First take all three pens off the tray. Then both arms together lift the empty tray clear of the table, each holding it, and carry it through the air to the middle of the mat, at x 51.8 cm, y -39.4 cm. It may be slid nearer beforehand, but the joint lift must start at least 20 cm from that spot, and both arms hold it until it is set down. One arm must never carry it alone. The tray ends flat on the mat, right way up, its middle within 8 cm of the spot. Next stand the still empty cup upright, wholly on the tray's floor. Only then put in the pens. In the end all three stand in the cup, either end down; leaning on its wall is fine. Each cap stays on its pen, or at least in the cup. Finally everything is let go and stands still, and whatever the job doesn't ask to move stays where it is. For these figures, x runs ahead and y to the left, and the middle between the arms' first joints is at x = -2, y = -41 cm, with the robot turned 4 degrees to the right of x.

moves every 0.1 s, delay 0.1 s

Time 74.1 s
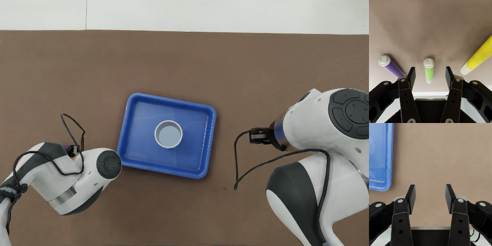C582 R558663263501600499600499506046e602582154 L401713241435576495507499400056e409585160

R497500503 L500508502
R496500501 L500508501
R496500500 L500507501
R497500501 L500507501
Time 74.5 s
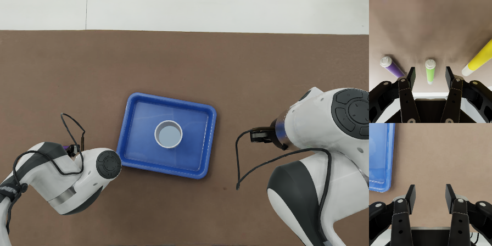C582 R558663264501600500600499507046e602582154 L401713241435576495507499400056e409585160

R498500501 L500507501
R498500501 L500507501
L500507501
L499507501
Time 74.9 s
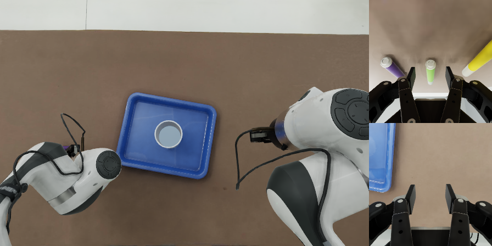C582 R558663264501600500600499507046e602582154 L401714241436576495507500400056e409585160

L499505501
L500503501
L500501501
hold
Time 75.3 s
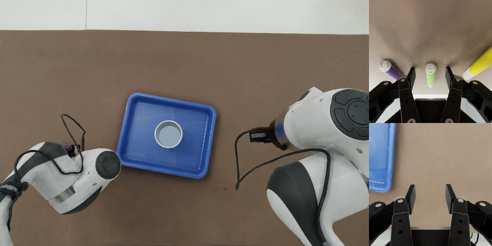C582 R558663264501600500600499507046e602582154 L400715241436577495507499400056e409585161

hold
hold
L500499501501500500460
L500498501500501500460
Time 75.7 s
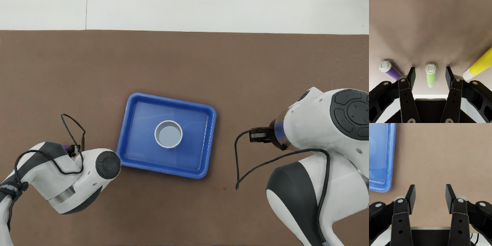C582 R558663264501600500600499508046e602582154 L401715242436577496507500400055e409585161

L500498500500501500460
L500498500500500500461
L501498499500500500478
L501496498500500500485
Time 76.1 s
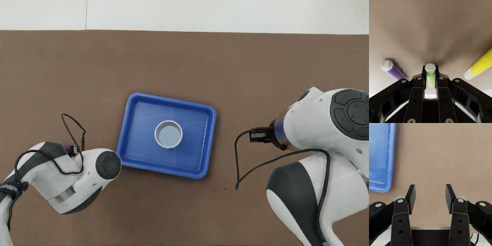C582 R558663264501600500600499508046e602582154 L400715242436577496506500400016e409585160

L501487498500500500485
L501478498500500500485
L504458498500500498490
L507439498500500497490
L522425502499500490490
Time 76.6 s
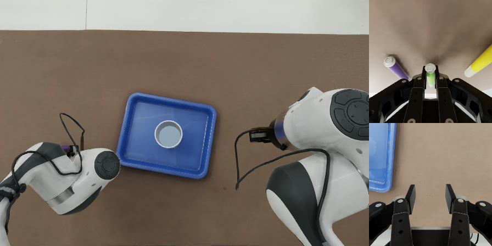C582 R558663264501600500600499508046e602582154 L401710243437578497507501400016e410584156

L537418505500501485490
L555426509500501478490
L567437511500501473490
L574449513499502469490
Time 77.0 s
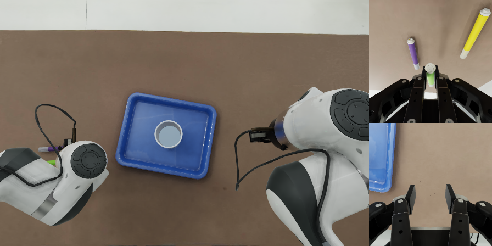C582 R558663264501600500600499508046e602582154 L414690248453588499508503400016e411582145

L577456515498502468490
L579458517498502467490
L581458519499503466490
L583458520499503466490
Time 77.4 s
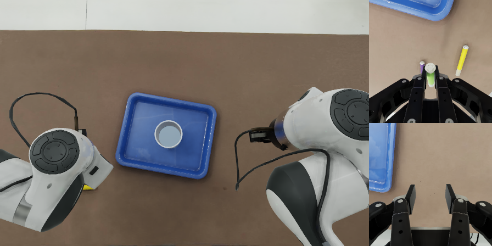C582 R558663264501600500600499508046e602582154 L435678254484599501509503400016e411582142

L585459522500504466490
L586459524500504465490
L587460525500504465490
L586460525500505465490
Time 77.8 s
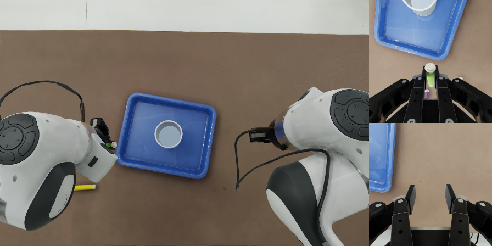C582 R558663264501600500600499508046e602582154 L458666260517598504511502401015e410582145

L586459525500505465490
L582462523501505467490
L578466522501505469490
L563485517501505475490
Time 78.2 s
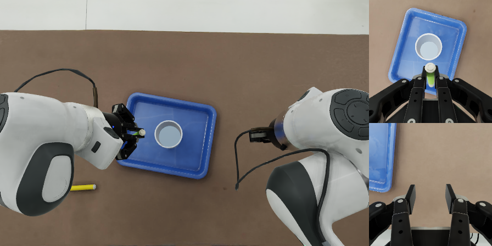C582 R558663264501600500600499507046e602582154 L479657268547588505511500401015e410583151

L551502512501504481490
L535511507501504487490
L525512502501504491490
L518505498501504494490
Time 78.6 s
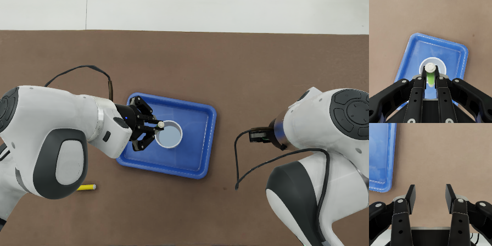C582 R558663264501600500600499507046e602582154 L488660272558581505510499401015e411584157

L515497495502504495490
L514492494502504495490
L514490493502504495490
L514490493502503495490
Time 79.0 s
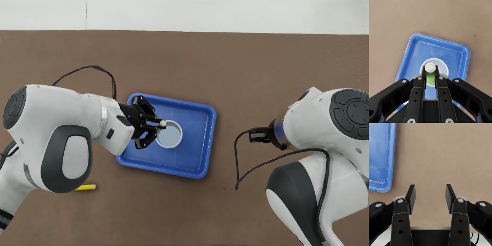C582 R558663264501600500600499507046e602582154 L488662273558581505510499400015e411585159

L514491493502503495490
L513491493502503495490
L513491492502504496490
L513491492502504496490
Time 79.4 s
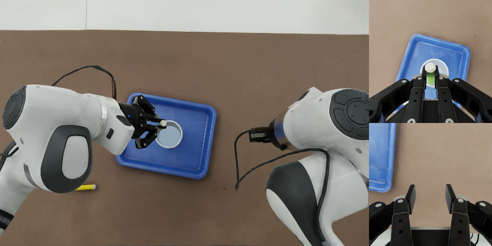C582 R558663264501600500600499507046e602582154 L488662273559581505510499401015e411585158

L513491492501504496490
L513491492501503496490
L512491492501503496490
L512491492501503496490
L512491492501503496490
L512491492501503496490
L519496490501503496490
L524501488501503497490
L523513488501502498490
L520522490
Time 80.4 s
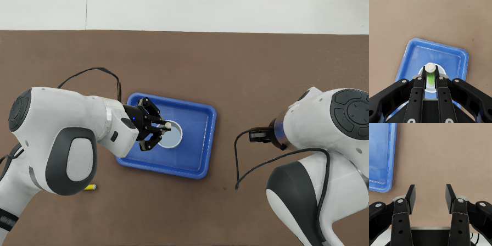C582 R558663264501600500600499507046e602582154 L493662270560580504508499400015e411585159

L513532493
L508537497
L505540500
L504540501
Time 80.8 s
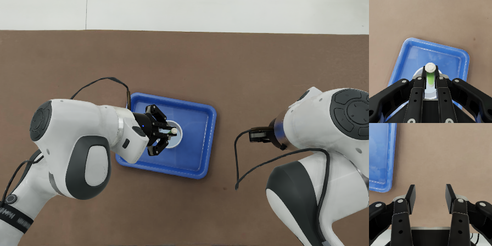C582 R558663264501600500600499507046e602582154 L495672269560580505509500400015e412585160

L505535501
L506530500
L507523499
L507518499
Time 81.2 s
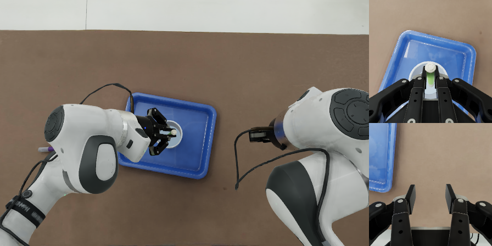C582 R558663264501600500600499507046e602582154 L495683269560580504508499400015e413587164

L506511499
L506505500
L506501500501502498521
L506499500501502498521
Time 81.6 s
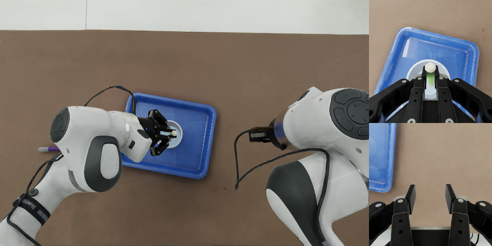C582 R558663264501600500600499507046e602582154 L495686269560580504508499400015e413587166

L506499500501501498521
L506499500501501498512
L500490499
L495482499
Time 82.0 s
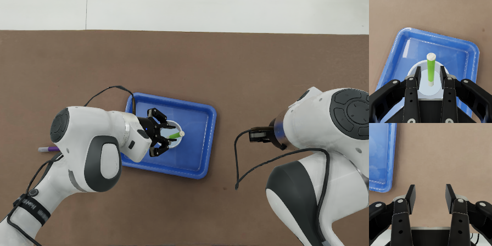C582 R558663264501600500600499507046e602582154 L495686269561579505508499400036e413587165

L479466495501501501500
L465451491500501504500
L447459476499502516500
L434474463498501527500
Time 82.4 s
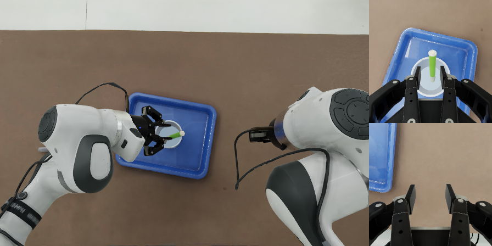C582 R558663264501600500600499507046e602582154 L488677269557582505507501400036e412585160

L430494453497500534506
L431509447497499537506
L431517446497499539509
L431520448497499540500
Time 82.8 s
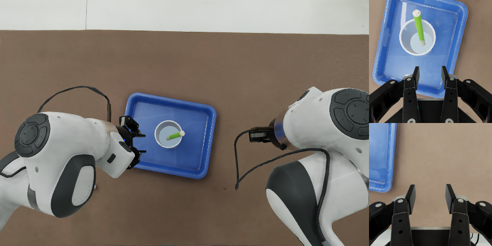C582 R558663264501600500600499507046e602582154 L468678256525597502506500400043e411583148

L430519450498498540506
L429517451498498540500
L428516452499498540507
L427515453499498540500
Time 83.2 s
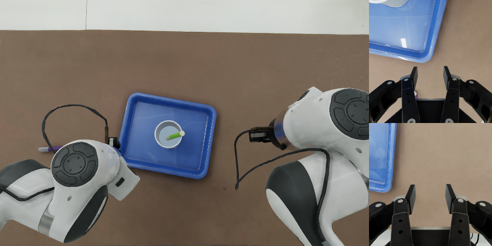C582 R558663264501600500600499507046e602582154 L450685242484599498506498400049e412582140

L428514455500499540506
L430514456500499539500
L441521464501499533500
L451528472501499527500
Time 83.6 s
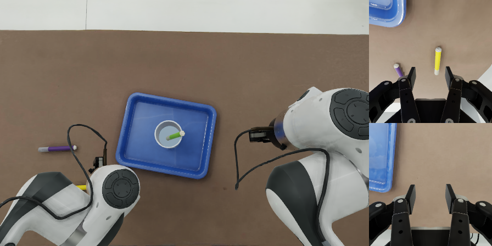C582 R558663264501600500600499507046e602582154 L431692229449586495506498400055e414582138

L467533484502499518500
L480537493501499511500
L490536501501499505500
L495535506
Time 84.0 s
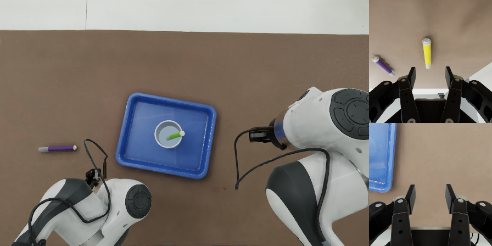C582 R558663264501600500600499507046e602582154 L423702223437577495507499400055e415582141

L496530507
L496525506
L497520506
L497517506
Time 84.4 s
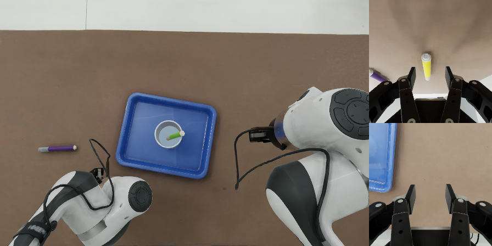C582 R558663264501600500600499507046e602582154 L423711223437578494507498400055e415583148

L497511506
L497506505
L497503506
L497501506503501502500
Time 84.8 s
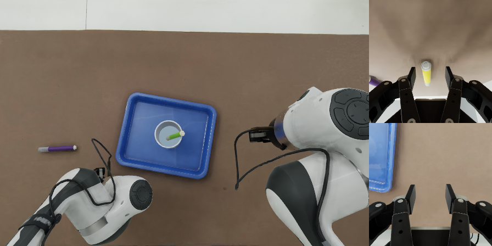C582 R558663264501600500600499507046e602582154 L422714223437578493508498400055e414583151

L498500506503501502500
L498501505
L498501505
L498501505
L498501505
L498501505
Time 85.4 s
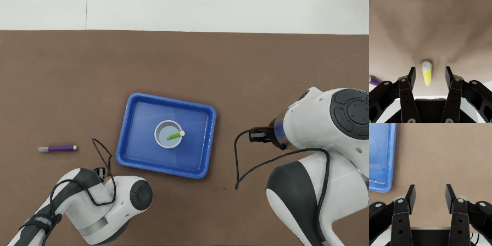C582 R558663264501600500600499507046e602582154 L422713223437577494507499400055e414583151

L498501504
L499501503
L499501502
hold
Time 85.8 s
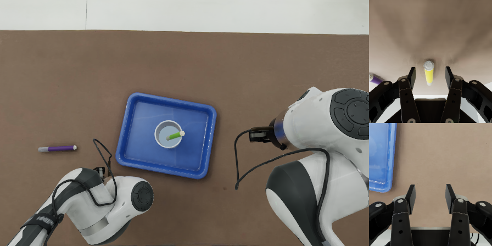C582 R558663264501600500600499507046e602582154 L422714224436577496507500400055e415583151

hold
hold
L499502503500499500460
L499505504500499500460
L499504504499499500460
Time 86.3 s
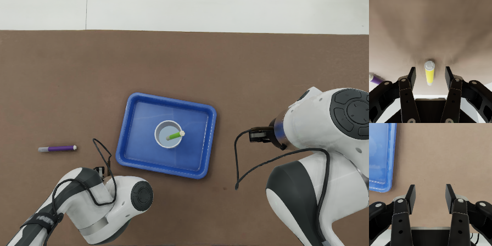C582 R558663264501600500600499507046e602582154 L421714225436576496507501400037e414584152

L500503503499499499463
L501501503499499499479
L502500503500500499485
L502490503500500499485
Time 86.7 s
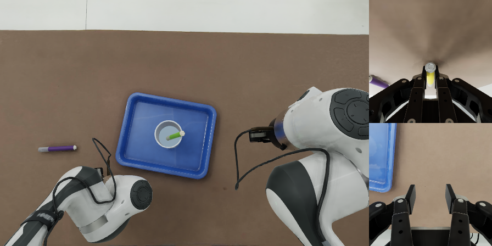C582 R558663264501600500600499507046e602582154 L421715225436576496507500400015e414583151

L502480502500500499485
L505458503500500498490
L508437503500500497490
L521421509499500490490
L533413515500500482490
L549420524501501474490
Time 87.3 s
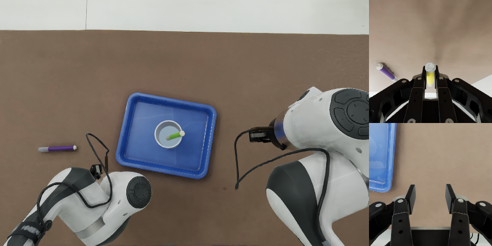C582 R558663264501600500600499507046e602582154 L426700229442581496508501400015e414583144

L559431529501501468490
L566442532500502465490
L571450536500502462490
L573453539500503461490
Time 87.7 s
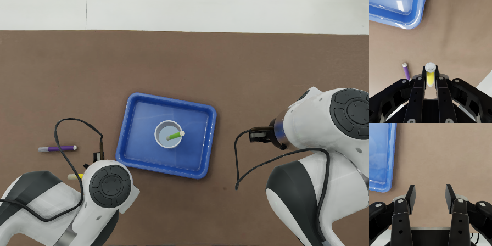C582 R558663264501600500600499507046e602582154 L443681240471596500510502400015e413582136

L575453541500503461490
L577454542500504461490
L579454544500504461490
L579454545500504461490
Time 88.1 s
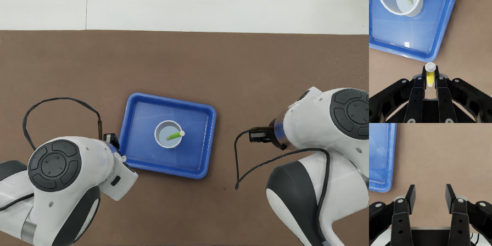C582 R558663264501600500600499507046e602582154 L463668252509600503511502401015e412582141

L579453545501504461490
L575456543501505463490
L571458541502505465490
L559478532501505471490
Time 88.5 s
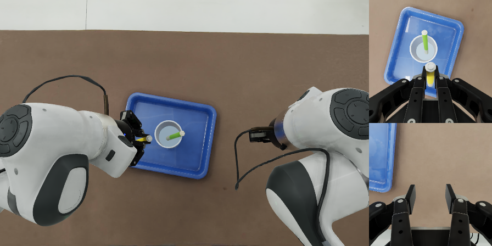C582 R558663264501600500600499507046e602582154 L482657265544590505511500401015e411583150

L548496525502504477490
L533507515501504485490
L523510508501504490490
L516502503502504493490
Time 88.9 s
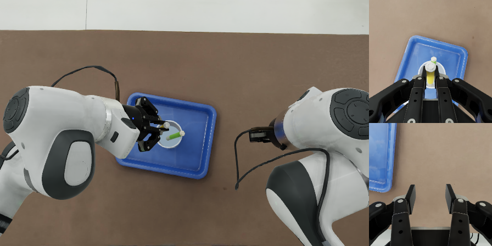C582 R558663264501600500600499507046e602582154 L491661272557582505510499401015e411584158

L513493500502503494490
L512488498502503495490
L511487497502503495490
L511487497502503495490
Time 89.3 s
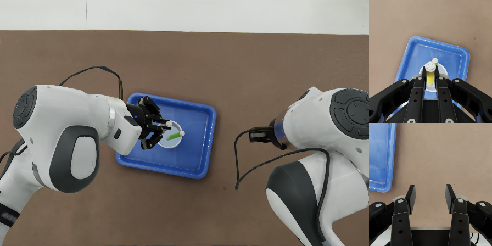C582 R558663264501600500600499507046e602582154 L492663272558581504510498400015e411585160

L511487498502503495490
L510487498502503496490
L510487498502503496490
L510487498502503496490
L510487498502503496490
L510487498502503496490
L509488498502503496490
L505491498502502497490
L502495498
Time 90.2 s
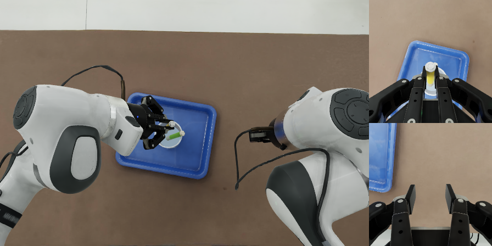C582 R558663264501600500600499507046e602582154 L494660272561579505508500400015e412585160

L500496498
L500497498
L500497498
L500497498
L499497498
L499497498
L499497498
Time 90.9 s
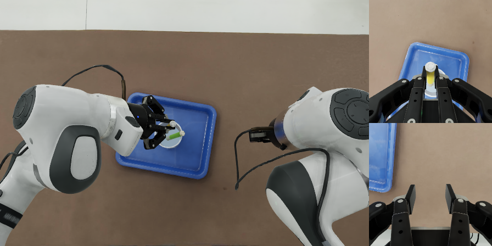C582 R558663264501600500600499507046e602582154 L495660272561579505507500400015e412585160

L499497498
L499497497
L499498497
L499499497
L499500497
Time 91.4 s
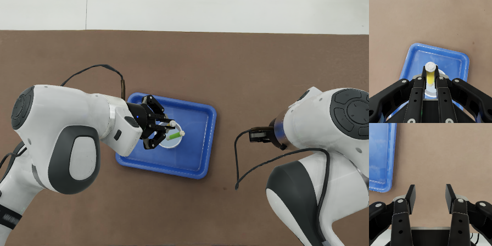C582 R558663264501600500600499507046e602582154 L495659272562579505507501400015e412585159

L499501497
L499501498
L498509498
L496517498
L496528500
L496536503
L498541506
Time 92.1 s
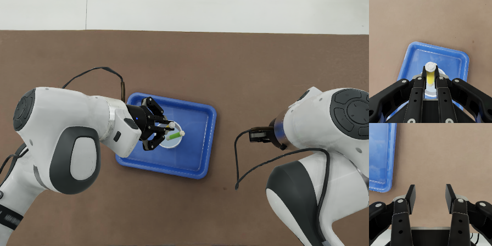C582 R558663264501600500600499507046e602582154 L494664271562579505507501400015e412585160

L500544509
L502545509
L503545508
L504541506
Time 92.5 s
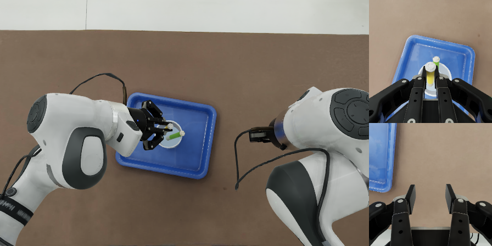C582 R558663264501600500600499507046e602582154 L493675273562579505507501400015e412586163

L504536504
L504529503
L504524503
L504517503
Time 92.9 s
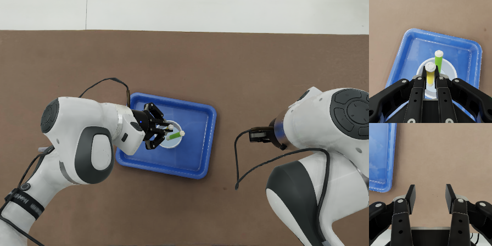C582 R558663264501600500600499507046e602582154 L493684273562579504507500400015e412588167

L504512502
L504508502500500500521
L504506502500500500521
L504506502500500500521
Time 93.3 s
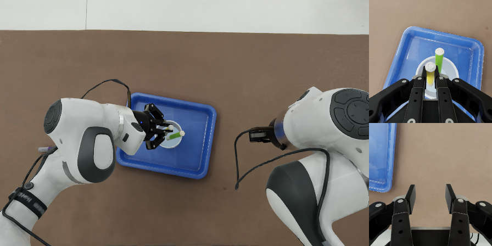C582 R558663264501600500600499507046e602582154 L492685273562579504507500400024e413588168

L504506502500500500512
L499497502
L493488502
L477471501500500502500
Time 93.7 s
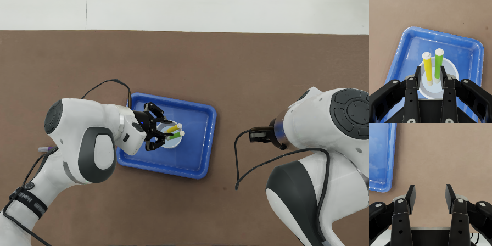C582 R558663264501600500600499507046e602582154 L493685273562579504507500400036e412588167

L462454499500500505500
L439460492498500516500
L421473486497500527500
L413493481496498535507
